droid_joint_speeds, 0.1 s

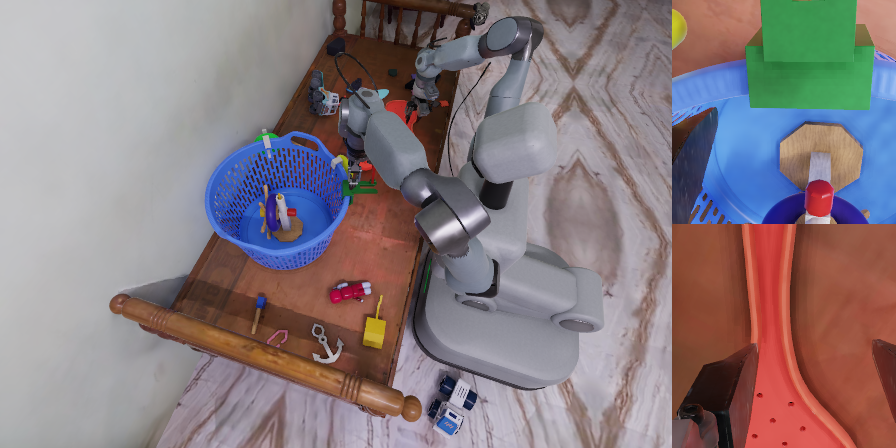R joints -70 -54 -13 101 7 42 -23, 278 -581 106, 5 -4 -100, 84 54 2, 46. L joints 87 79 -81 -89 -56 -20 76, 406 -18 327, 10 -8 -99, -31 94 -11, 75. Camera 241 638 1180, 16 -49 -86, -95 -31 0

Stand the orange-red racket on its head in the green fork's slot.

[0.09, 0.19, 0.00, -0.10, 0.05, 0.02, -0.28, 0.54, 0.00, 0.00, 0.00, 0.00, 0.00, 0.00, 0.00, 0.25]
